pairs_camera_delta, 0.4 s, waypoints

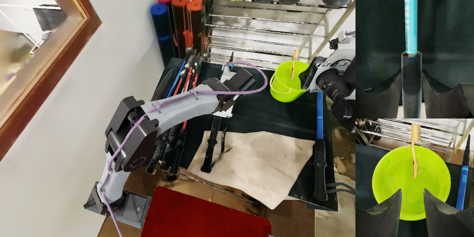R 431 -147 556, 10 -67 73, 99 -1 -14, 30. L 166 -30 669, 23 -8 97, 95 23 -20, 28. Camera 644, -13 -43 -89

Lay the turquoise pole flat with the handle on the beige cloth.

R: position x=-6 y=+26 z=-58 rotation rx=+1.2 ry=+0.0 rz=-0.9 grip=+1 | L: position x=+43 y=+8 z=-6 rotation rx=+2.2 ry=+3.2 rz=+0.7 grip=-28
